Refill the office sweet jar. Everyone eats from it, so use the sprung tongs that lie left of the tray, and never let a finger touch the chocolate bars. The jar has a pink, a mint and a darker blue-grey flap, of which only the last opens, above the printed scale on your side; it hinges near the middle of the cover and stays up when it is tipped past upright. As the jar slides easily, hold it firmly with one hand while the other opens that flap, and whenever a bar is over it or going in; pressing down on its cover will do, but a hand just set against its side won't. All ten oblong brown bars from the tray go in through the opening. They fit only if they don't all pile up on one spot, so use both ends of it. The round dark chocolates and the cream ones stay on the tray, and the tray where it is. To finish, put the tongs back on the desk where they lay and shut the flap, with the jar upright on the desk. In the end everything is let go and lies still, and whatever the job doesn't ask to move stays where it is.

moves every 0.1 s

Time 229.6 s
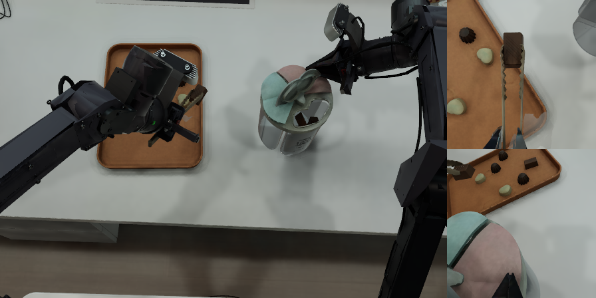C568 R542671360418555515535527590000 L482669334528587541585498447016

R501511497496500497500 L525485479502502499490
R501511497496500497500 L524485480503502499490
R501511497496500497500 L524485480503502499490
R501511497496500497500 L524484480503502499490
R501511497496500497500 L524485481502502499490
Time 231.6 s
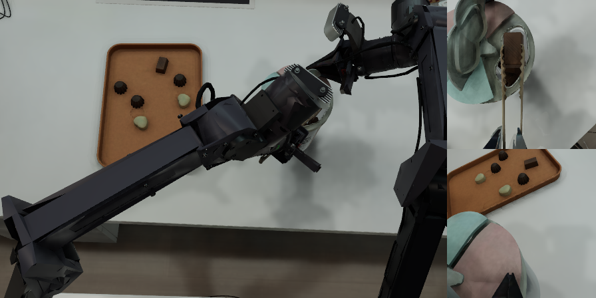C568 R542671360418555515535527590000 L530659323540582541572498431016

R501511497496500497500 L506501506
R501511497496500497500 L506500506
R501511497496500497500 L505499506501501500490
R501511497496500497500 L505499506
R501511497496500497500 L505499505
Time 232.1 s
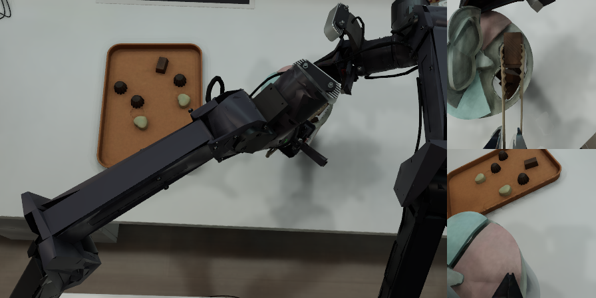C568 R542671360418555515535527590000 L533659325541582541572499430016

R501511497496500497500 L502499503
R501511497496500497500
R501511497496500497500 L500498501
R501511497496500497500 L500498501
R501511497496500497500 L500498501
R501511497496500497500 L500498501
R501511497496500497500 L500498501
R501511497496500497500 L500498501
R501511497496500497500 L500498501
R501511497496500497500 L500498501
R501511497496500497500
R501511497496500497500
R501511497496500497500
R501511497496500497500 L500503500
R501511497496500497500 L499507500
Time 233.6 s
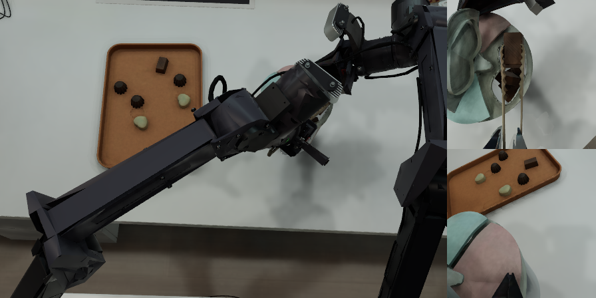C568 R542671360418555515535527590000 L533660325541582540571499430016

R501511497496500497500 L499509500
R501511497496500497500 L500507500
R501511497496500497500 L500503500500500499514
R501511497496500497500 L500500500500500499506
R501511497496500497500
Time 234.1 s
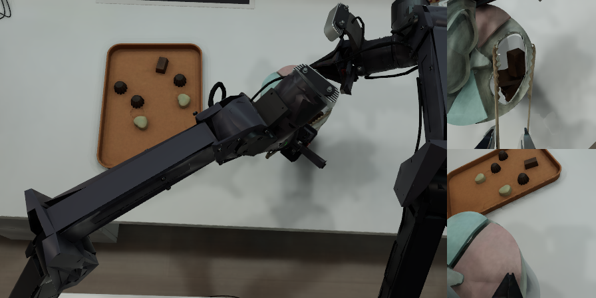C568 R542671360418555515535527590000 L533663326541582541571499430026

R501511497496500497500 L500499499500500500495
R501511497496500497500 L490492492
R501511497496500497500 L481484485
R501511497496500497500 L476483479499498500500
R501511497496500497500 L474490476499497500506
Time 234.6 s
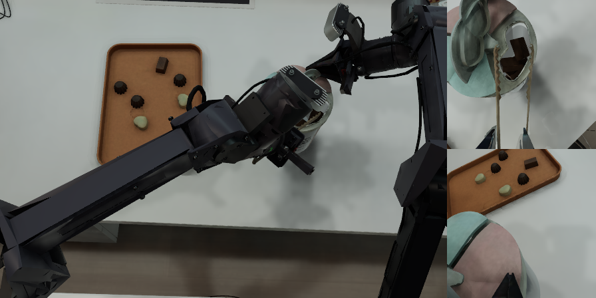C568 R542671360418555515535527590000 L527658321541582541572499430024

R501511497496500497500 L472499477498496501500
R501511497496500497500 L472500479499495501500
R501511497496500497500 L470501486499494500500
R501511497496500497500 L468504492498493500500
R501511497496500497500 L468508505498492501500
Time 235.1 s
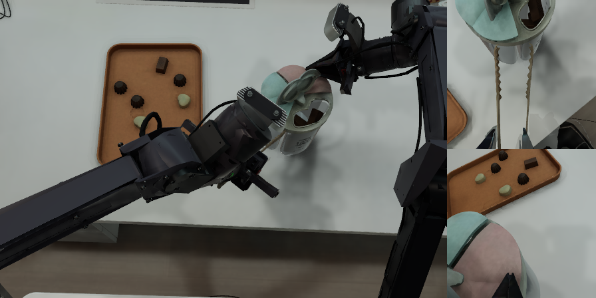C568 R542671360418555515535527590000 L513658312537583541576498435024

R501511497496500497500 L469511514498492501500
R501511497496500497500 L473514522498493501500
R501511497496500497500 L478514524498494501500
R501511497496500497500 L481514525498495501500
R501511497496500497500 L481515524498495501500
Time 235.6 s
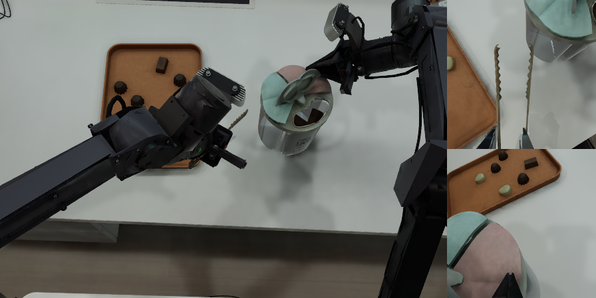C568 R542671360418555515535527590000 L498663324530585544584498447024

R501511497496500497500 L481517525497495501500
R501511497496500497500 L481519525497495501500
R501511497496500497500 L481518525497495501500
R501511497496500497500 L481518524497495501500
R501511497496500497500 L481517525497495501500
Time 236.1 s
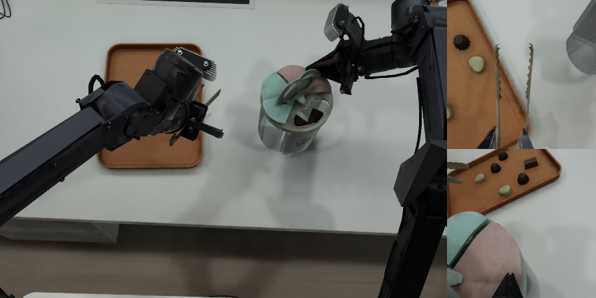C568 R542671360418555515535527590000 L488670338524586545590498456024

R501511497496500497500 L481517525497495501500
R501511497496500497500 L481516526497495501500
R501511497496500497500 L482515526497496501500
R501511497496500497500 L482516526497496501500
R501511497496500497500 L482516525497495501500
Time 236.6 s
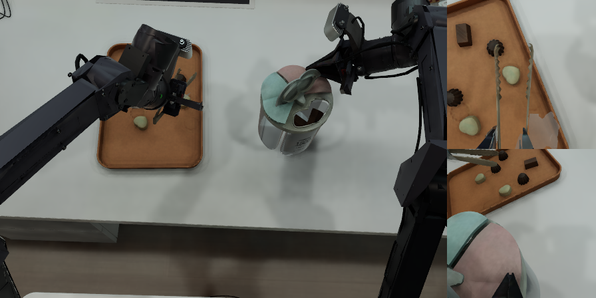C568 R542671360418555515535527590000 L477676351518588544594498465024

R501511497496500497500 L482516525497495501500
R501511497496500497500 L481516525497495501500
R501511497496500497500 L489511514497498500500
R501511497496500497500 L490511511497498500500
R501511497496500497500 L491511512498498500500
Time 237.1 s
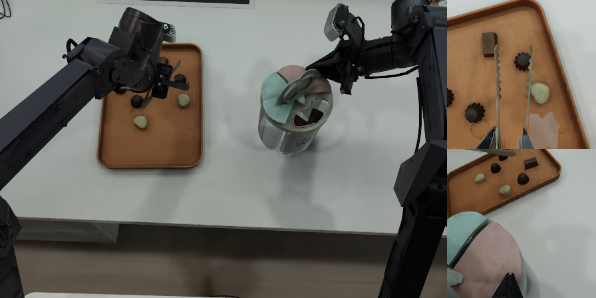C568 R542671360418555515535527590000 L471680360515589543596498471024

R501511497496500497500 L489514513497497501500
R501511497496500497500 L492510508
R501511497496500497500 L494509504
R501511497496500497500 L495511502498500500500
R501511497496500497500 L495512502
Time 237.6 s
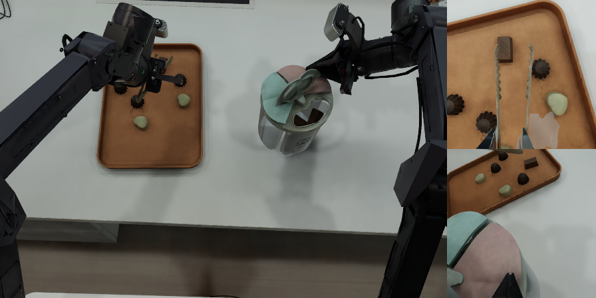C568 R542671360418555515535527590000 L466684365512589543597499474024

R501511497496500497500 L495512502498499500500
R501511497496500497500 L496511502
R501511497496500497500 L496511501
R501511497496500497500 L496511501498499500500
R501511497496500497500 L497510501
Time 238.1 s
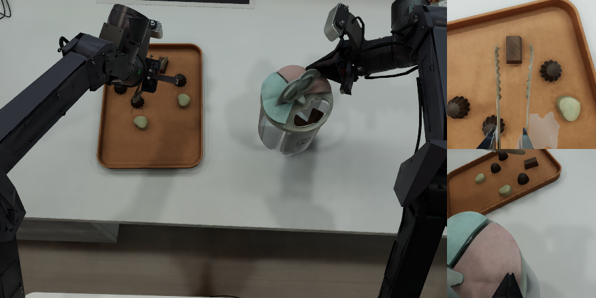C568 R542671360418555515535527590000 L464687367511590543597499476024

R501511497496500497500 L498508500
R501511497496500497500 L499506499
R501511497496500497500 L500505498
R501511497496500497500 L501506498
R501511497496500497500 L501506498
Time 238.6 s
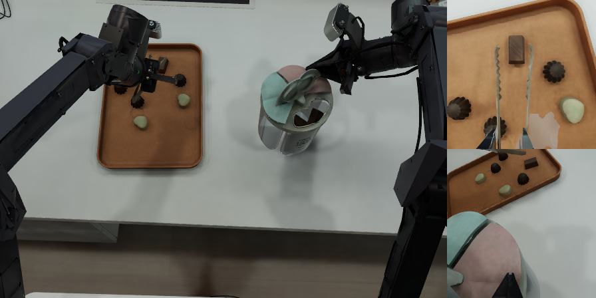C568 R542671360418555515535527590000 L463688367511590542597499476024

R501511497496500497500 L500505498
R501511497496500497500 L500502499
R501511497496500497500
R501511497496500497500
R501511497496500497500
R501511497496500497500
R501511497496500497500
R501511497496500497500
R501511497496500497500 L501508505
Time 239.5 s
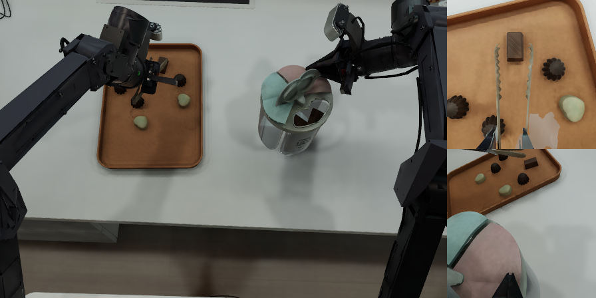C568 R542671360418555515535527590000 L464689367511590541597499476024

R501511497496500497500 L502516511
R501511497496500497500 L502519510
R501511497496500497500 L501516506
R501511497496500497500 L501507503501500500490
R501511497496500497500 L501503502
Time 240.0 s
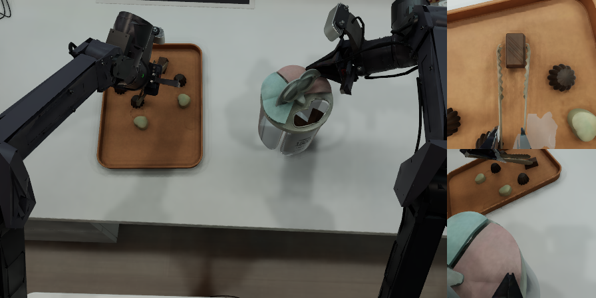C568 R542671360418555515535527590000 L464696369511591541597499477019

R501511497496500497500 L500501501501500500488
R501511497496500497500 L500500501501500500491
R501511497496500497500 L500484500501501500493
R501511497496500497500 L499467498501503500494
R501511497496500497500 L505462488501507500494
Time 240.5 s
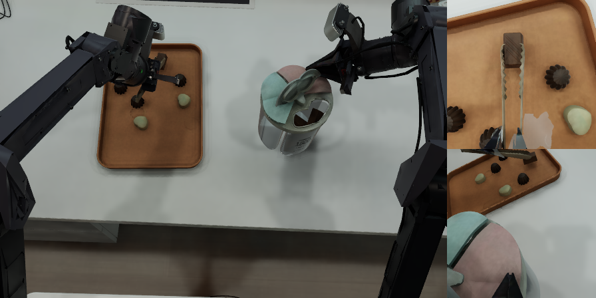C568 R542671360418555515535527590000 L464690369512591541597499474016

R501511497496500497500 L512464479501509499490
R501511497496500497500 L518475473501510499490
R501511497496500497500 L521483470501511499490
R501511497496500497500 L520485471501510500490
R501511497496500497500 L519484473501510499490
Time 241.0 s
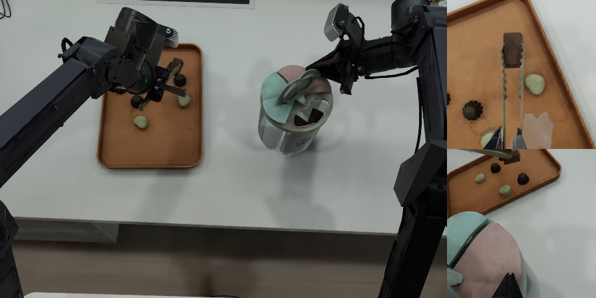C568 R542671360418555515535527590000 L471680358518590540592498461016

R501511497496500497500 L519483473501510499490
R501511497496500497500 L519484473501510499490
R501511497496500497500 L520484472501510499490
R501511497496500497500 L520484472502510499490
R501511497496500497500 L519484472502510499490
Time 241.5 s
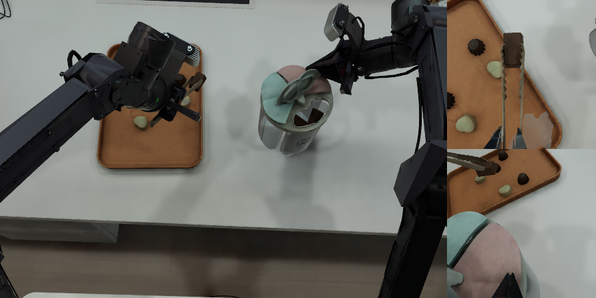C568 R542671360418555515535527590000 L481672344526589538584498446016

R501511497496500497500 L519484473501510499490
R501511497496500497500 L519485473501510500490
R501511497496500497500 L520485473501510500490
R501511497496500497500 L520483473501510499490
R501511497496500497500 L520482474501510499490
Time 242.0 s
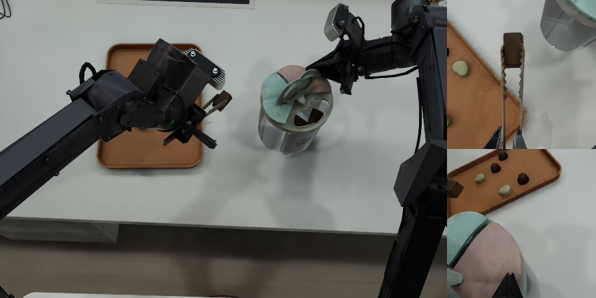C568 R542671360418555515535527590000 L490666332532588534575498434016

R501511497496500497500 L520482474502510499490
R501511497496500497500 L520483473502510499490
R501511497496500497500 L520483474501510499490
R501511497496500497500 L521483475501510498490
R501511497496500497500 L524485480501510498490
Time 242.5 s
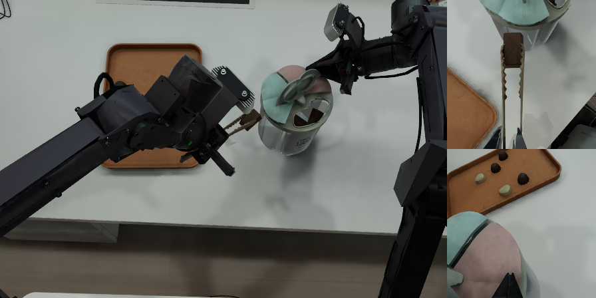C568 R542671360418555515535527590000 L501658319540587530562498422016

R501511497496500497500 L528487485501511499490
R501511497496500497500 L532493497502511499490
R501511497496500497500 L532500505501511500490
R501511497496500497500 L528504512501509500490
R501511497496500497500 L521504512500507500490
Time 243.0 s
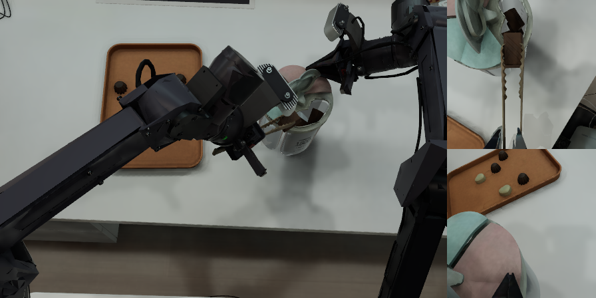C568 R542671360418555515535527590000 L515655319545586526550499414016

R501511497496500497500 L516504511500505500490
R501511497496500497500 L509502507
R501511497496500497500 L508502505500502500490
R501511497496500497500 L508501506500503500490
R501511497496500497500 L508501506
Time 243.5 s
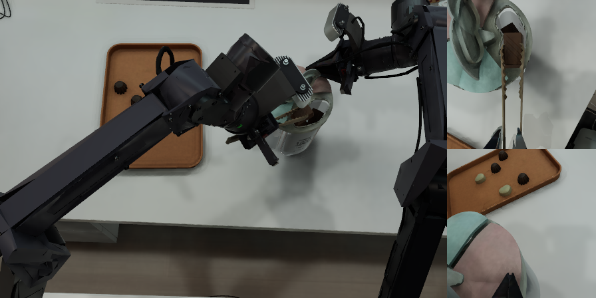C568 R542671360418555515535527590000 L521657324546586524546500411016

R501511497496500497500 L506502505
R501511497496500497500 L506502504500502499490
R501511497496500497500 L506501504
R501511497496500497500 L507501505500502499490
R501511497496500497500 L506500504
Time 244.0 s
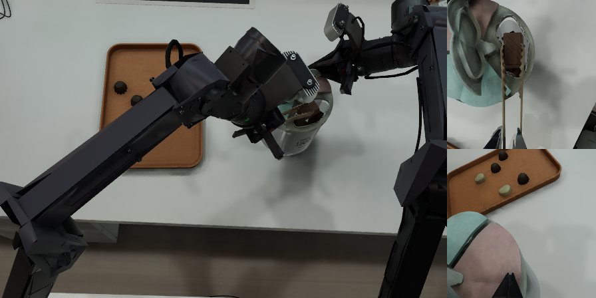C568 R542671360418555515535527590000 L523658327547585523544500410016

R501511497496500497500 L503501501
R501511497496500497500
R501511497496500497500
R501511497496500497500
R501511497496500497500
R501511497496500497500
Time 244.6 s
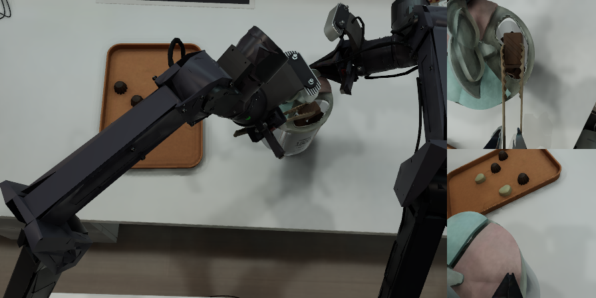C568 R542671360418555515535527590000 L524658327547586522544500410016

R501511497496500497500
R501511497496500497500
R501511497496500497500
R501511497496500497500
R501511497496500497500
R501511497496500497500
R501511497496500497500
R501511497496500497500 L499503499500501500490
R501511497496500497500 L499507498
R501511497496500497500 L499508499
R501511497496500497500 L500504501
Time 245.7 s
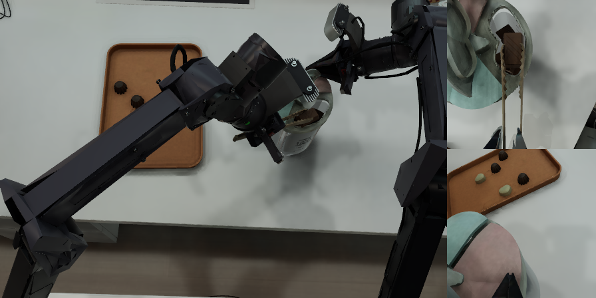C568 R542671360418555515535527590000 L524662326546586521543499410016

R501511497496500497500 L500501501
R501511497496500497500 L499499500501500499514
R501511497496500497500 L499497500501500499506
R501511497496500497500 L499497500
R501511497496500497500 L499497500501500500495
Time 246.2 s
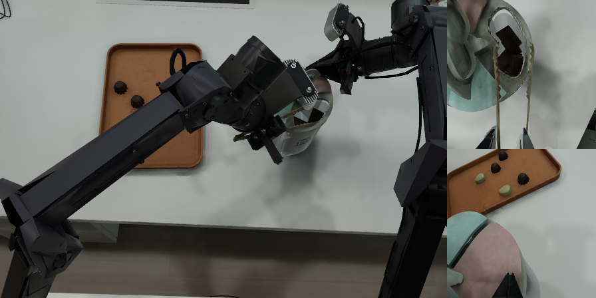C568 R542671360418555515535527590000 L524663326547586521542499409024

R501511497496500497500 L498491500
R501511497496500497500 L498486500
R501511497496500497500 L499491500
R501511497496500497500 L498503499499500502506
R501511497496500497500 L498508499
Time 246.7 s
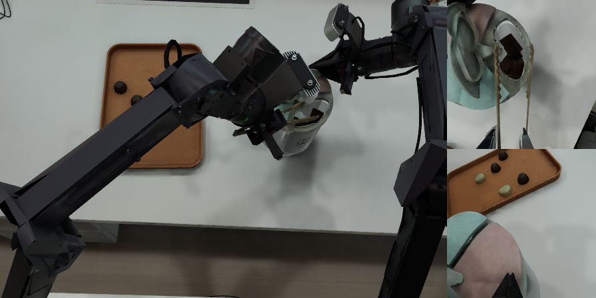C568 R542671360418555515535527590000 L524657326548585522542500409024

R501511497496500497500 L499506500
R501511497496500497500 L500504500
R501511497496500497500 L500504500
R501511497496500497500 L500503500
R501511497496500497500 L499502500
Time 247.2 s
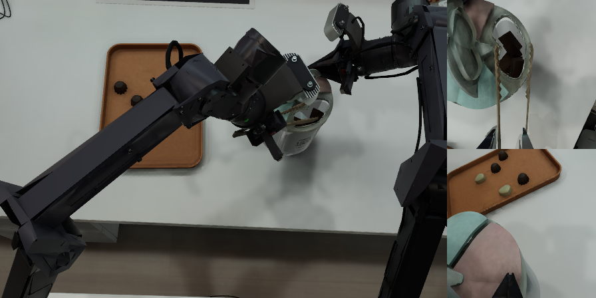C568 R542671360418555515535527590000 L524658326547585522542500409024

R501511497496500497500
R501511497496500497500
R501511497496500497500
R501511497496500497500
R501511497496500497500
R501511497496500497500
R501511497496500497500
R501511497496500497500 L490496492500499499500
R501511497496500497500 L480494484500498499500
R501511497496500497500 L475490480502495498500
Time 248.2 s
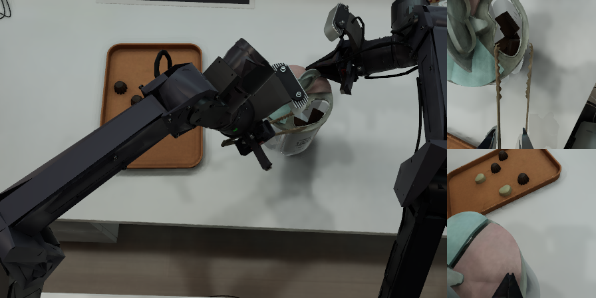C568 R542671360418555515535527590000 L517659322545587521543500410024

R501511497496500497500 L475490481504493496500
R501511497496500497500 L473496485504491496500
R501511497496500497500 L471498491503490496500
R501511497496500497500 L469501500504489496500
R501511497496500497500 L467504506504489497500
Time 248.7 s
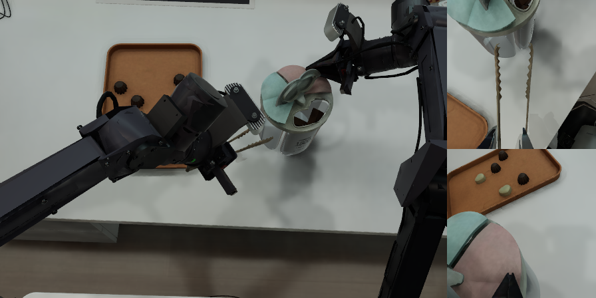C568 R542671360418555515535527590000 L502659315545584531554502416024

R501511497496500497500 L469506514504489497500
R501511497496500497500 L471507518504489497500
R501511497496500497500 L472508521504490497500
R501511497496500497500 L472508521504490497500
R501511497496500497500 L472508521504490496500
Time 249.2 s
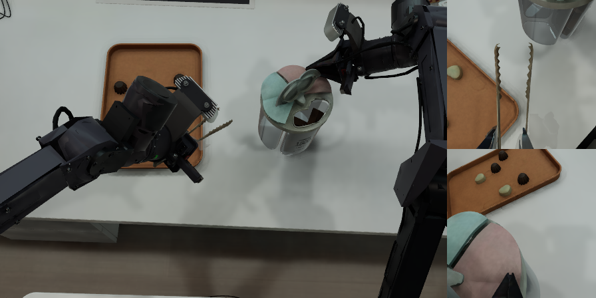C568 R542671360418555515535527590000 L489664322541581541566504425024

R501511497496500497500 L472508522504490497500
R501511497496500497500 L473508522505490497500
R501511497496500497500 L473509521505491497500
R501511497496500497500 L472508522505491497500
R501511497496500497500 L473508523504490497500
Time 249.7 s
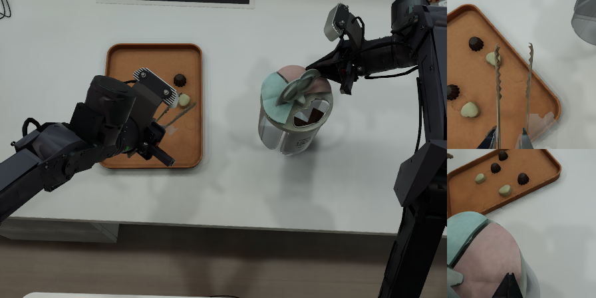C568 R542671360418555515535527590000 L474670331536578551578505438024

R501511497496500497500 L473508522504491497500
R501511497496500497500 L473508522505491497500
R501511497496500497500 L474508522505491497500
R501511497496500497500 L474507523505491496500
R501511497496500497500 L474508523504491496500
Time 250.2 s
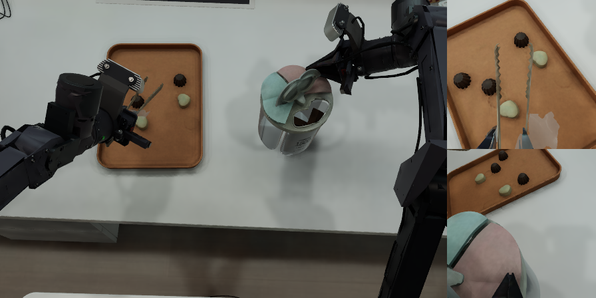C568 R542671360418555515535527590000 L458676342528573562588506453024

R501511497496500497500 L474510523504491497500
R501511497496500497500 L475511523504491497500
R501511497496500497500 L474510524504490497500
R501511497496500497500 L474509524504490497500
R501511497496500497500 L474509524504490497500
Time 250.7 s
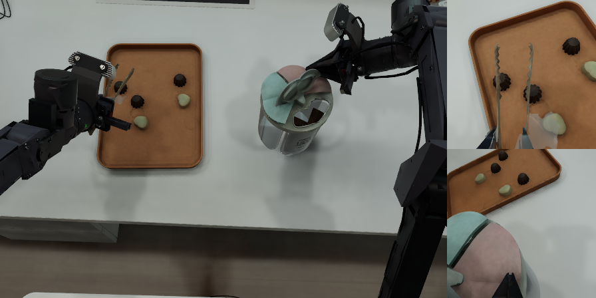C568 R542671360418555515535527590000 L445682353520570569594505467024

R501511497496500497500 L474510524505491497500
R501511497496500497500 L473510525505491497500
R501511497496500497500 L473509525504491497500
R501511497496500497500 L474509525504491497500
R501511497496500497500 L474507526505491497500
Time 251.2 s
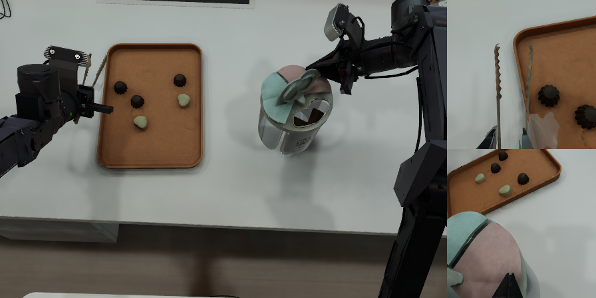C568 R542671360418555515535527590000 L432689363510567574598504482024

R501511497496500497500 L474507527505490497500
R501511497496500497500 L473506527505490497500
R501511497496500497500 L472507526505490497500
R501511497496500497500 L471507526505490497500
R501511497496500497500 L473507526505491498500
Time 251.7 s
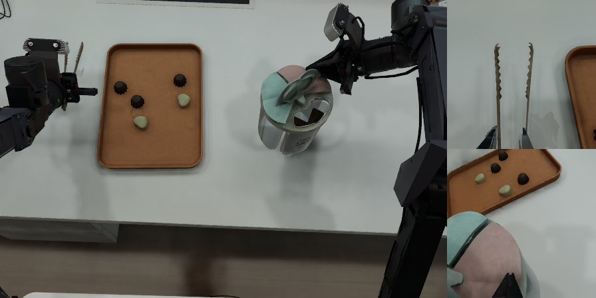C568 R542671360418555515535527590000 L420694373503563577600501496024

R501511497496500497500 L483502518504494499500
R501511497496500497500 L488506513504495499500
R501511497496500497500 L489511512503496499500
R501511497496500497500 L489513511503496499500
R501511497496500497500 L491506508502497499500
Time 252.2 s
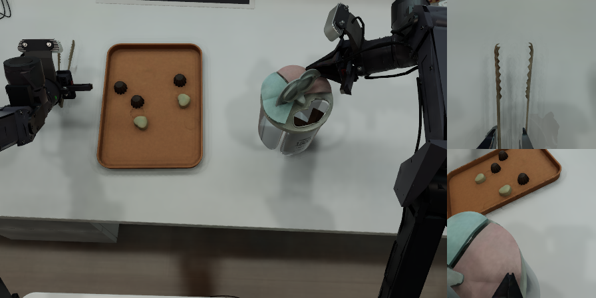C568 R542671360418555515535527590000 L414701379498562579600500503024

R501511497496500497500 L495503506503498499500
R501511497496500497500 L497505505
R501511497496500497500 L498508504
R501511497496500497500 L498506502
R501511497496500497500 L498504502
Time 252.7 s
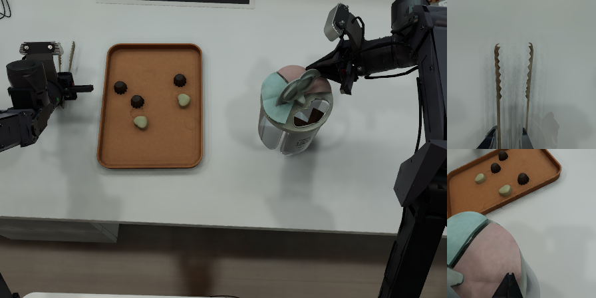C568 R542671360418555515535527590000 L414704380497561580600500504024

R501511497496500497500 L498505502
R501511497496500497500 L498507502
R501511497496500497500 L498507502
R501511497496500497500 L498503502
R501511497496500497500 L498501502
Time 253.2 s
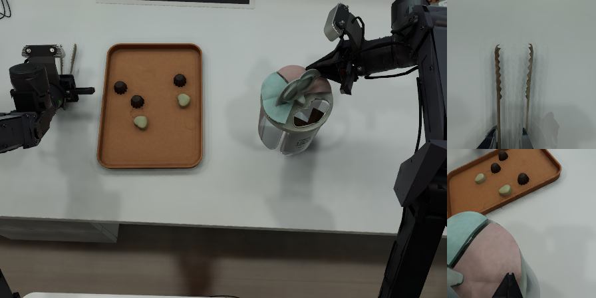C568 R542671360418555515535527590000 L414706380498560580600499504024

R501511497496500497500 L498500501
R501511497496500497500 L498500501
R501511497496500497500 L498500501
R501511497496500497500 L498500501
R501511497496500497500
R501511497496500497500
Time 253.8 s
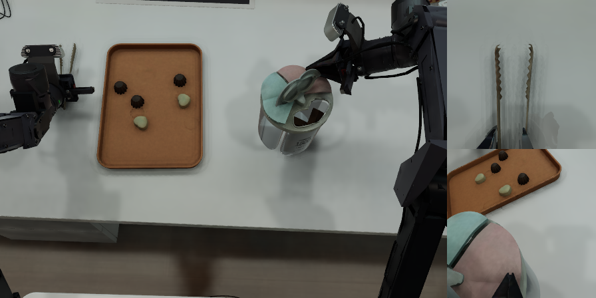C568 R542671360418555515535527590000 L413706380497560580600499504024

R501511497496500497500
R501511497496500497500
R501511497496500497500
R501511497496500497500
R501511497496500497500
R501511497496500497500
R501504497496500497500 L499500500500500500525
R500498498496500497500 L500500500500500500525
R499492499497500497500 L500500500500500500513
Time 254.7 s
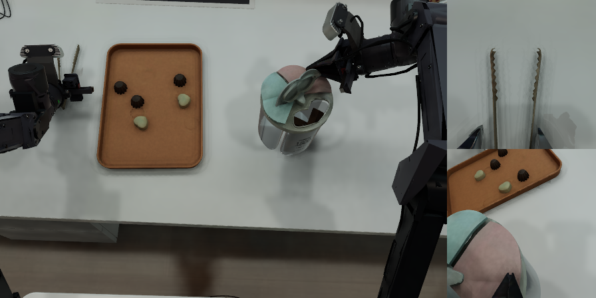C568 R542671360419557514535527590000 L413706381497559580600499504046

R498486500
R492479500 L501488496
R487473501500502504500 L501476492
R486470497501503505500 L502468484500500500513
R488470493501504505500 L502468478500500500513
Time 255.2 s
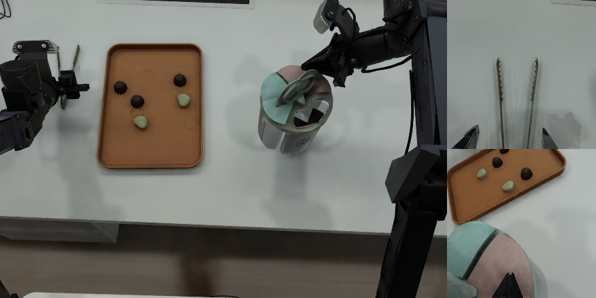C568 R539667359423562512537529588000 L413698377497559581600499505056

R491470493502504505500 L502478478498500500507
R495475492502503505500 L502479477498500500517
R500481490502502505500 L502478473499500500516
R503484491503502505500 L503478474499500500508
R505484491503503505500 L503477474499500500517
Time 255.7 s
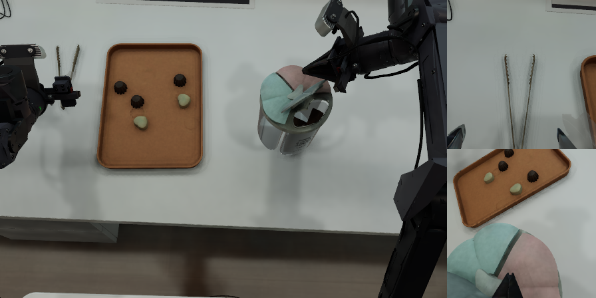C568 R539663355423562514540530587000 L413687367497559581600499505076

R506484491503502505500 L503477472499500500516
R506484492503502505500 L502479474499500500508
R506485490504502505500 L501489485
R507485488504502505500 L501499494
R514482493504504505500 L501502497
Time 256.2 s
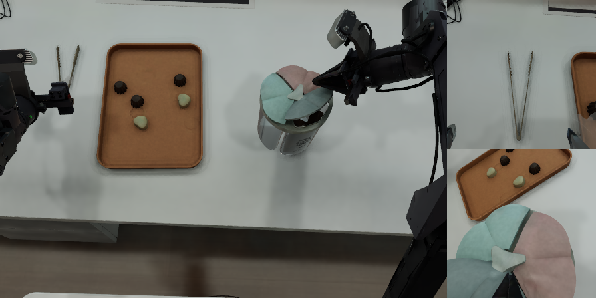C568 R544662348424563517544531584000 L414679358496559580600499505091

R520480498504505505500 L501501498
R525478505504507505514
R527477510504508505508
R522478513504509505520
R517483512502509506515
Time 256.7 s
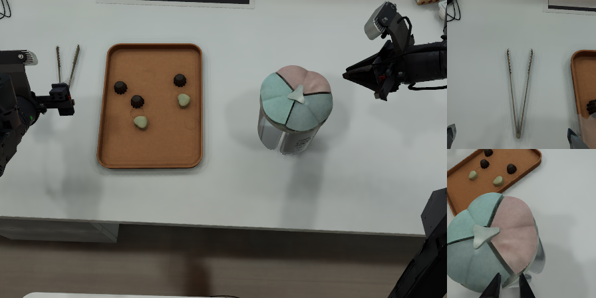C568 R557658351427563527554528579018 L414679358497560580600499505091

R513485512503508506526
R511485512503508505519
R511484512503508505527
R511485511503508505519
R511486511503507505527
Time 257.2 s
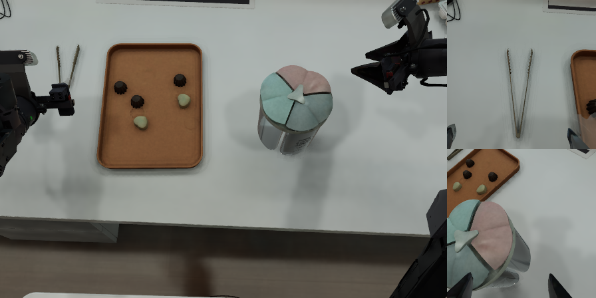C568 R562657355430562535562529573056 L414679358497560580600499505091

R509486510503506504519
R506486508504505504509
R503487505504503504500
R503487505504503504518
R504485505504503504518
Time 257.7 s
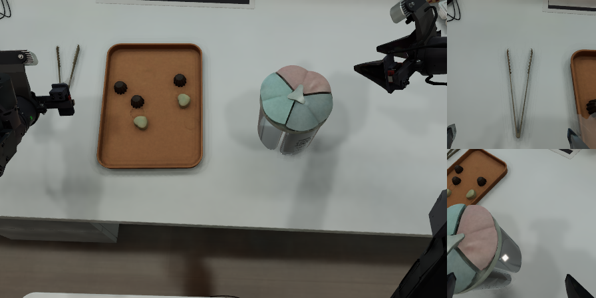C568 R566657357433562540568529567086 L414679358497560580600499505091

R505484506504504504510
R505484506504504504500
R503484504504502504500
R500485502504501503500
R499485501504500503500
